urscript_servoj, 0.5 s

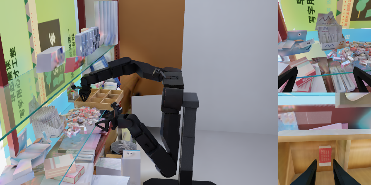R joints -95 25 110 -57 -105 -34 71, 739 -258 40, 14 -12 -98, -8 -99 11, 28. L joints 4 -20 17 136 33 -2 -58, 496 280 142, 98 -15 -9, -15 -99 0, 99. Torso joints 100. Base. Camera 164 1639 806, 9 -94 -34, -100 -9 0
servoj([-1.6586, 0.4443, 1.9193, -0.9894, -1.8269, -0.5987, 1.2386]) # right
rq_move(183) # right
servoj([0.0734, -0.3555, 0.3048, 2.3765, 0.5822, -0.0375, -1.0109]) # left
rq_move(2) # left
set_torso([0.100])
set_base([0.000, 0.000, 0.0000])

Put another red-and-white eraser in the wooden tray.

servoj([-1.7348, 0.4442, 1.8999, -1.1647, -1.8520, -0.7551, 1.2548]) # right
rq_move(162) # right
set_base([0.000, 0.000, -0.0003])
